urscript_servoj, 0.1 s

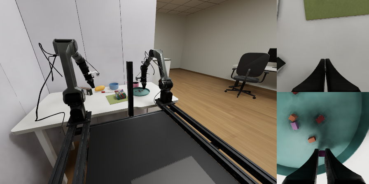R joints 3 119 -74 -2 50 -68, 369 -292 30, -4 0 -100, 95 -32 -4, 10. L joints -4 101 -65 -16 60 89, 313 219 135, 0 -25 -97, -100 -6 2, 0. Camera -613 165 442, 85 -34 -39, -37 -93 0
servoj([0.0447, 2.0759, -1.2847, -0.0311, 0.8640, -1.1863]) # right
rq_move(230) # right
servoj([-0.0665, 1.7651, -1.1362, -0.2777, 1.0452, 1.5538]) # left
rq_move(255) # left

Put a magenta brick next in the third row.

servoj([0.0550, 2.0723, -1.2878, -0.0494, 0.8578, -1.5434]) # right
rq_move(238) # right
